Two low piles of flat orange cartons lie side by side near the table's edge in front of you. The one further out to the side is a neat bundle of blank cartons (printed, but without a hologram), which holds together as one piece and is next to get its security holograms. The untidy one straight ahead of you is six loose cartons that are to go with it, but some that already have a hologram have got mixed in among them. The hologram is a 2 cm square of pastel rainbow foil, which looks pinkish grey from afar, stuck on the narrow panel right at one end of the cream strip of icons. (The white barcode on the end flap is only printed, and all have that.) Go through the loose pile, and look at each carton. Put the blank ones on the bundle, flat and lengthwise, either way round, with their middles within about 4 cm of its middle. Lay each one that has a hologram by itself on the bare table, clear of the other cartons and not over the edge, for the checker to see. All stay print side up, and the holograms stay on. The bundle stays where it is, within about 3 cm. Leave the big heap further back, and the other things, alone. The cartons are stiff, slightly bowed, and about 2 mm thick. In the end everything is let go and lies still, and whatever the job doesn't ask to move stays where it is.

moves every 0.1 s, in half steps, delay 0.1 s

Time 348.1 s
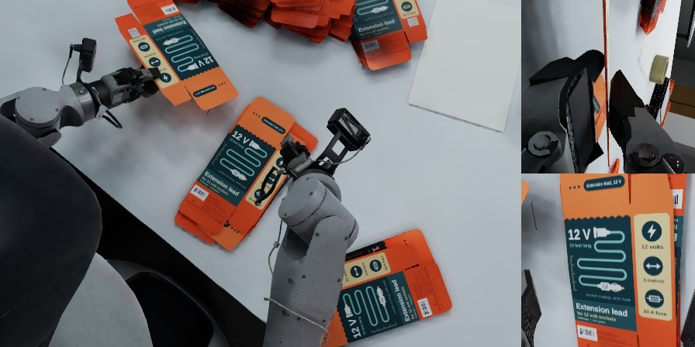C576 R520761325496578563569548445079e504737213 L452780374575538553531408522002e347725295

Re523492490 L484510533501462498499
R505502498 L491532522500474500499
L495552513500486500499
L498548504e531518487
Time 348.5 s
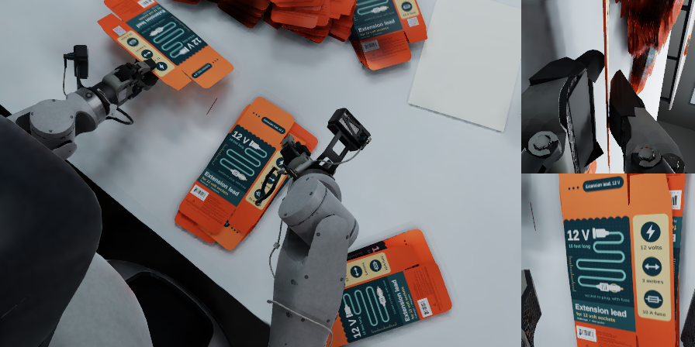C576 R520761325496578563569548445079e507736212 L449784380562537569525407528002e352729290

L501536498e523512490
L498526499495498502514
Re516494493 L495528496491500507508
Re516494493 L498528495487500510515
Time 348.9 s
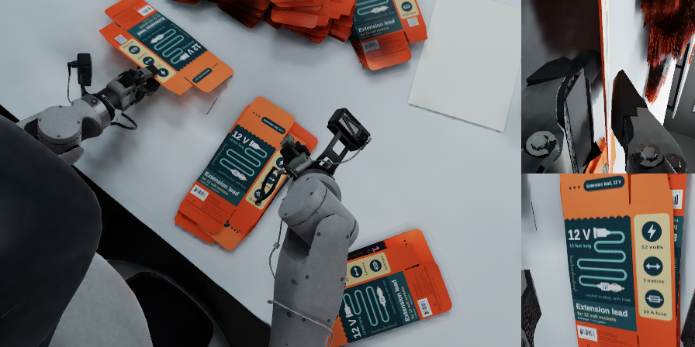C576 R520761325496578563568548445079e507736212 L448792380560541569526409531007e357731289

L497532497487500512510
L502526501488500513517
L502524501487500512512
L492512488489500511512
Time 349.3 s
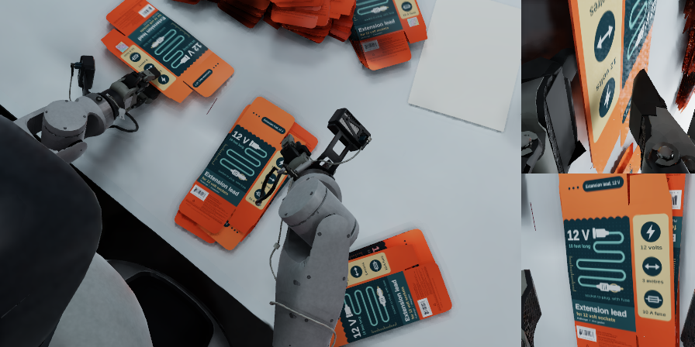C576 R520761325496578563569548445079e509736212 L448798379556553564534415540026e357731290

L478504474490500509506
L474486470491500507500
L476472475493500506500
L486474488
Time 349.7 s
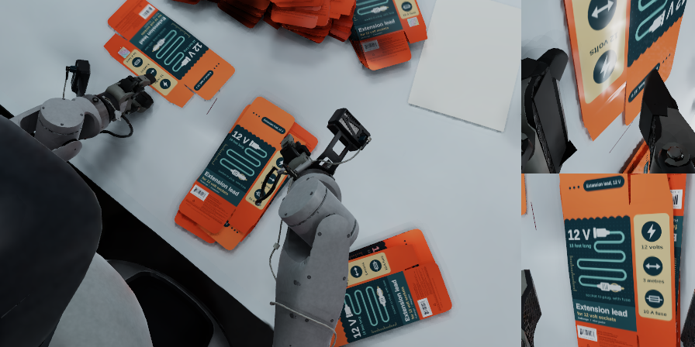C576 R520761325496578563569548445079e509735212 L444798374552561560540421546034e354730289

L498478495501502503505
L503476497503504503505e497498492
L505474498504504502500e497500492
L504482495500504500500
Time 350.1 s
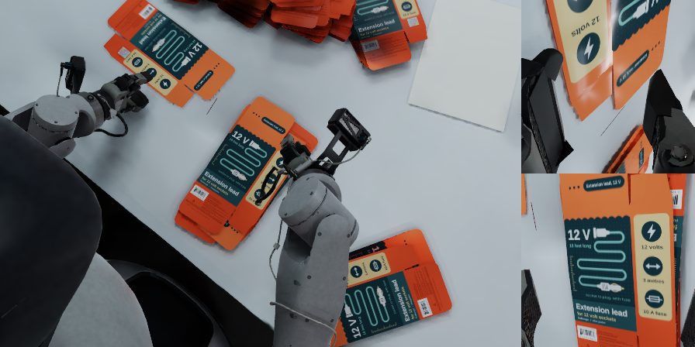C576 R520761325496578563569548445079e509735212 L444793373552562559542421545038e352729288

L504486495
Re510496496 L503486499501502503500
Re510496496 L503486499
L503486499502502501500
